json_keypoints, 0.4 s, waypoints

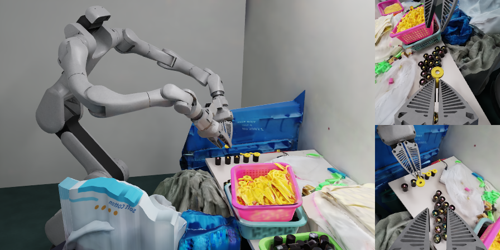R 640 -16 191, 35 57 -74, 93 -23 27, 40. L 611 149 140, 39 -58 -71, -92 -22 -32, 6. Camera 1068 -1665 907, -32 88 -34, 94 34 0
{"right": {"points": [597.5, -84.1, 280.2, 612.1, -8.9, 183.1, 668.0, -22.5, 199.4]}, "left": {"points": [564.6, 219.5, 225.8, 599.0, 146.7, 136.0, 622.6, 152.3, 144.2]}}

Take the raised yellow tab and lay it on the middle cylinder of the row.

{"right": {"points": [632.1, -175.1, 283.5, 663.1, -107.0, 184.7, 710.3, -146.5, 191.7]}, "left": {"points": [547.2, 223.1, 200.4, 602.7, 167.4, 109.2, 617.7, 180.2, 112.7]}}
